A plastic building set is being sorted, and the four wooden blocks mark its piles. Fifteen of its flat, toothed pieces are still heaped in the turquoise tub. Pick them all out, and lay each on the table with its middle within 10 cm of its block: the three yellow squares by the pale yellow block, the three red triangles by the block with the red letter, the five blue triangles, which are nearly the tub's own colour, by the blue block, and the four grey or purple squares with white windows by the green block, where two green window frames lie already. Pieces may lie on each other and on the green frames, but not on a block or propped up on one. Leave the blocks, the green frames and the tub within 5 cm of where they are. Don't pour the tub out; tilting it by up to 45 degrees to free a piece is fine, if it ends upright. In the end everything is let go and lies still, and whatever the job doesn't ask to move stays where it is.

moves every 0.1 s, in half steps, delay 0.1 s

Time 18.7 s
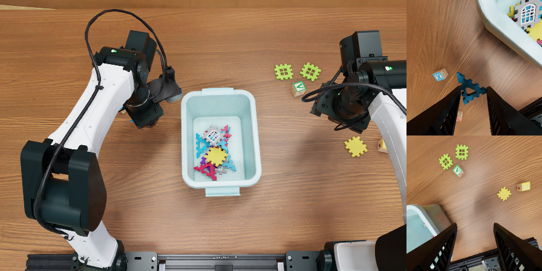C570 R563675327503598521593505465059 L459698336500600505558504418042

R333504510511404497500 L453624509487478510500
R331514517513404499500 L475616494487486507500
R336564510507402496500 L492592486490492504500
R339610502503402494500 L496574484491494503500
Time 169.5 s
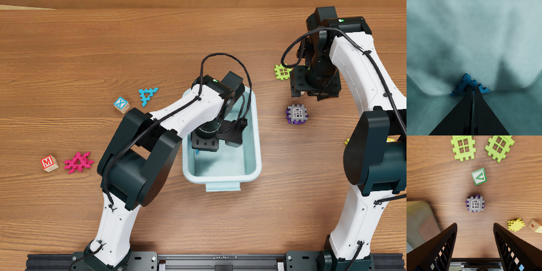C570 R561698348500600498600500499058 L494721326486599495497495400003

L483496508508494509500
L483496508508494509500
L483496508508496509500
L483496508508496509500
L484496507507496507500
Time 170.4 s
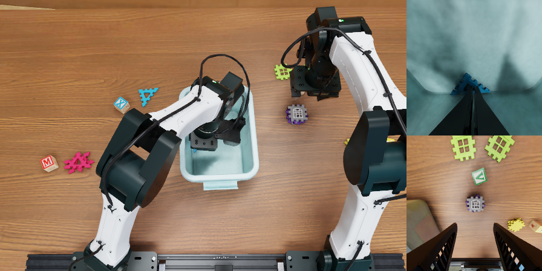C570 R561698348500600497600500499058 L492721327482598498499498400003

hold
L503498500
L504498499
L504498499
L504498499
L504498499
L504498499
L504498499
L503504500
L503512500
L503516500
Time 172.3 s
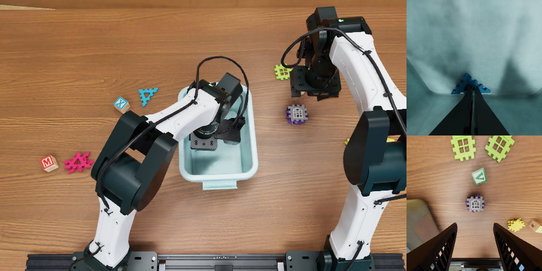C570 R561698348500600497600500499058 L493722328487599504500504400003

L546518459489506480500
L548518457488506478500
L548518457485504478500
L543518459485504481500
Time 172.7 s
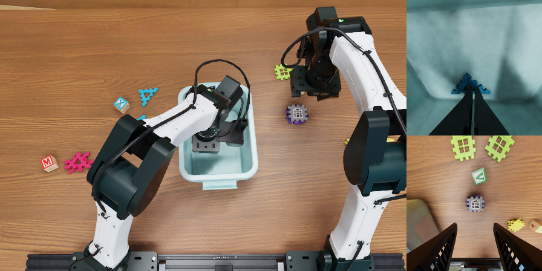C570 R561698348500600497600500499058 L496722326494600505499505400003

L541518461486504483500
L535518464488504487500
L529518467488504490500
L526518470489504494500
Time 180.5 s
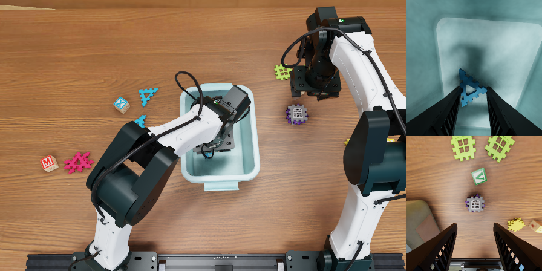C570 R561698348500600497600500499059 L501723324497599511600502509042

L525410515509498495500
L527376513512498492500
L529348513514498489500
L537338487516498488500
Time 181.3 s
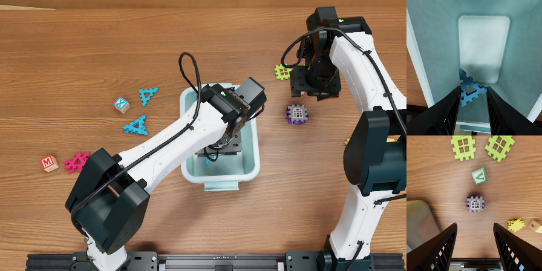C570 R561698348500600497600500499059 L503695312494600507600506506042

L527448482514492489500
L518462499513492490500
L513468505510494493500
L510468504510496493500
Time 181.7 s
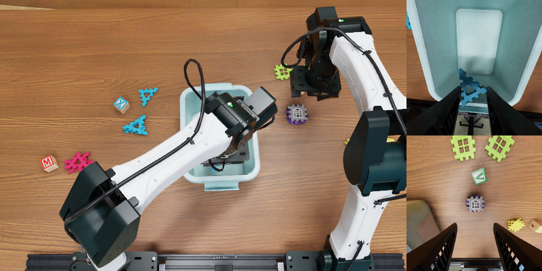C570 R561698348500600497600500499059 L506691308495600509600504508042

L511468506510496493500
L511468506510496493500
L511468506510498493500
L510470507510498493500
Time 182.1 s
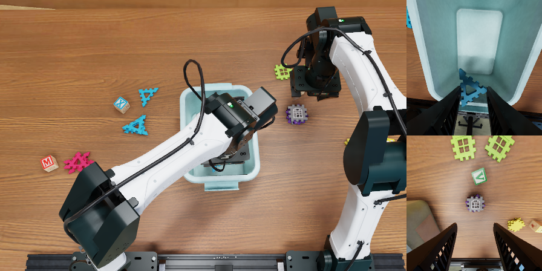C570 R561698348500600497600500499059 L506690307496599509600503509042

L508476509509498495500
L504486507506498497500
L501494504
hold
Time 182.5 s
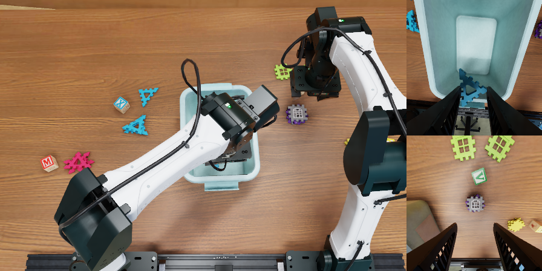C570 R561698348500600497600500499059 L507687308498599513599500510042

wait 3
L496502504500502500500
L490502510
L464502540499508501500
L438502565499514501500
L408502598499522501500
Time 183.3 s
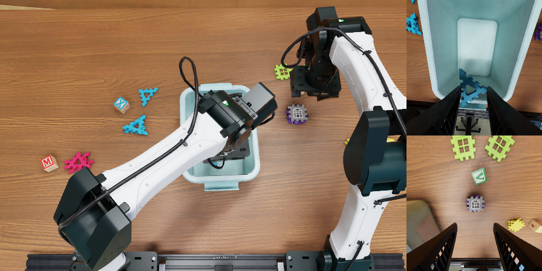C570 R561698348500600497600500499059 L504687311498599513599501510042

L400502612499530499500
L398502619497536497500
L399510621494542497500
L401536619492544500500
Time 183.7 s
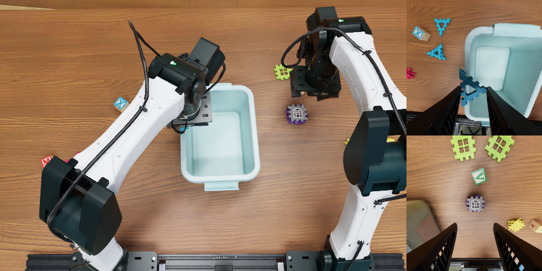C570 R561698348500600497600500499059 L486684331499599517600501505042

L401556614489544500500
L403590609489544500500
L407614611492544497500
L423634590490540496500
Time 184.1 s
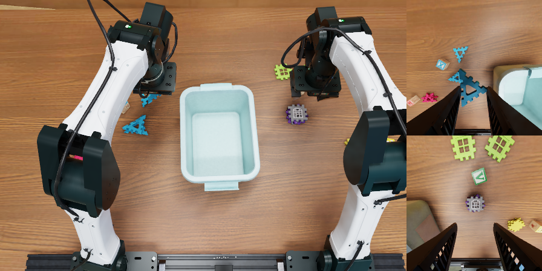C570 R561698348500600497600500499059 L465692354499599516599502490042

L437642571490534496500
L466630540492526494500
L485618522493520493500
L499596501492514494500
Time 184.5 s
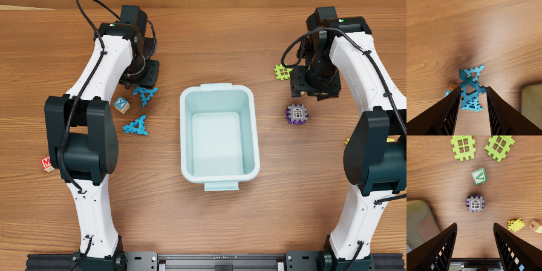C570 R561698348500600497600500499059 L456708365500599516598503480042

L500594483486510494500
L498582474485508495500
L498570474486506494500
L498556477486504494500
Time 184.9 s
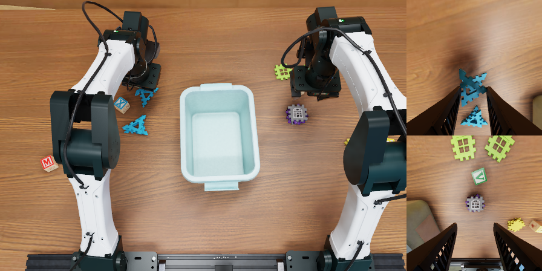C570 R561698348500600497600500499059 L456715366501599517597503476042

L499552479486504494500
L498550480486504494500
L498548480489504494500
L498546480489504494500
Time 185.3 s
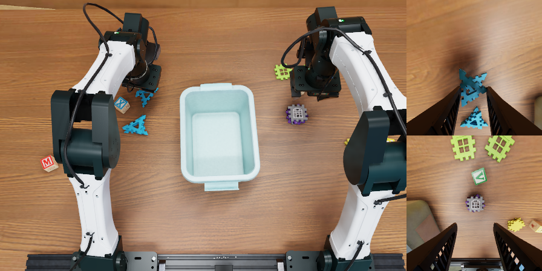C570 R561698348500600497600500499059 L456716366501599516597503476042

L498546480489504494500
L496540482489502494500
L499528487492502497500
L500512494
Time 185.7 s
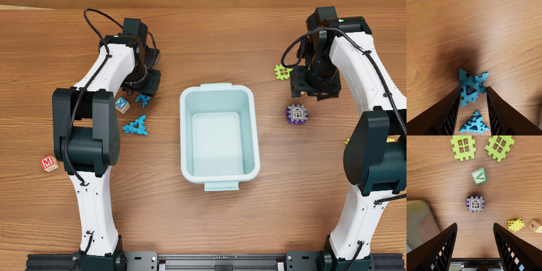C570 R561698348500600497600500499059 L456721364503599512597500475042

hold
hold
hold
hold
L500498500500500500516
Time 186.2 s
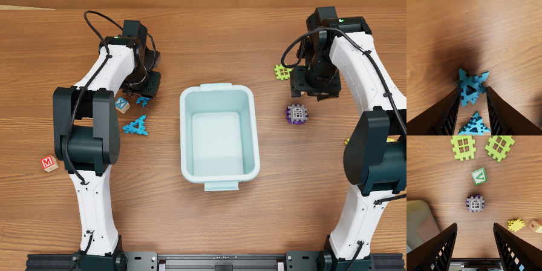C570 R561698348500600497600500499059 L456722364504599511597499474042

L500498500500500500516
L500498500501500501509
hold
L501482510503500500500
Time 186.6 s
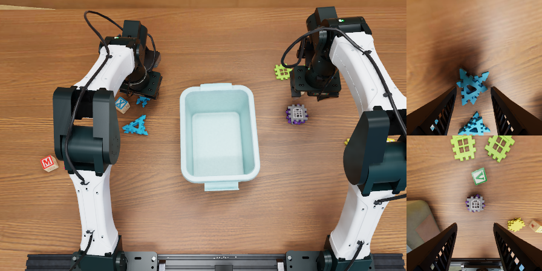C570 R561698348500600497600500499059 L456722363504599511597499474057

L502466520508498500500
L501444521508498500500
L501422521508500500500
L502394520510500499540
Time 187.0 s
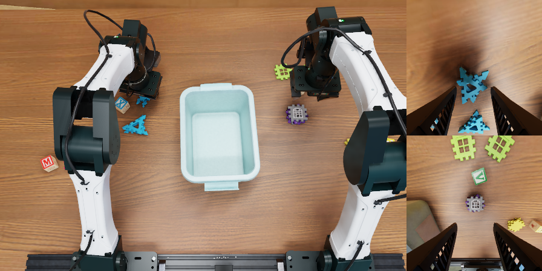C570 R561698348500600497600500499059 L456721363504599509597499474057

L502374520511500500540
L502364520513500499520
L504358521516498499500
L504380518516498499500
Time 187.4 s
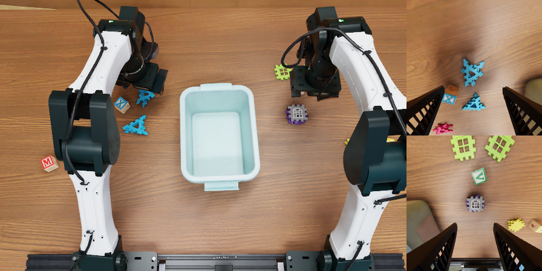C570 R561698348500600497600500499059 L456709362504600505597498474098

L502402514516500499500
L503430511513500499500
L501444510513498499500
L503448511513498499500
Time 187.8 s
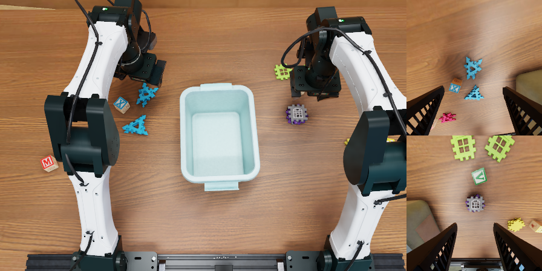C570 R561698348500600497600500499059 L456701363504600506597498474098

L503450511513498499500
L503450511513500499500
L503450511513500499500
L503454509513498499500
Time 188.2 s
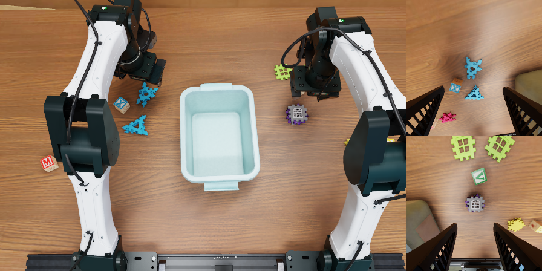C570 R561698348500600497600500499059 L456700364504600507597498474098

L503466506508500500500
L501484501
hold
L500508497
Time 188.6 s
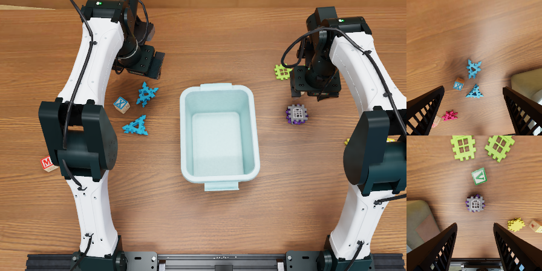C570 R561698348500600497600500499059 L456694365504599513597499474098

L500508497
L499508499
L499508499
L499508499
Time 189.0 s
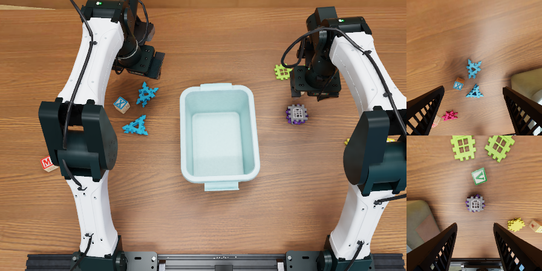C570 R561698348500600497600500499059 L456694365504599512597499474098

L499508499
L499508499
L499508499
L499508499
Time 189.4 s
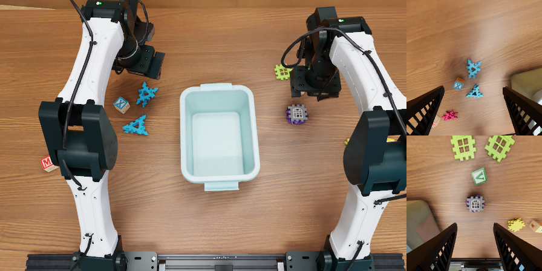C570 R561698348500600497600500499059 L456694365504599512597499474098

L499508499
L499508499
L500506500
L500506497
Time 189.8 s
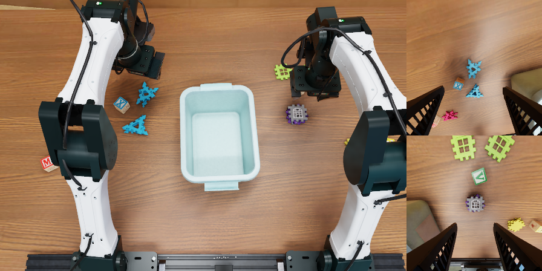C570 R561698348500600497600500499059 L456694365504599512597499474098

L501506499
L500506500
L500506500
L500506500
L500506500
L500506500
done
